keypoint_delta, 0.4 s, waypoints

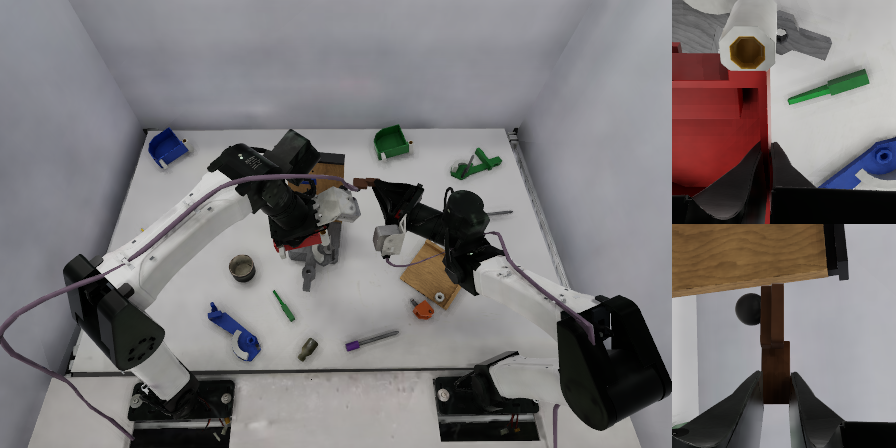R 90 613 466, -86 5 50, 6 -98 21, 13. L -69 649 362, 35 93 10, 20 3 -98, 3. Camera 852, 1 85 53, 100 -1 0

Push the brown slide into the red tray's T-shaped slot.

R474531483486493471479518458 L499497502499499510500499501
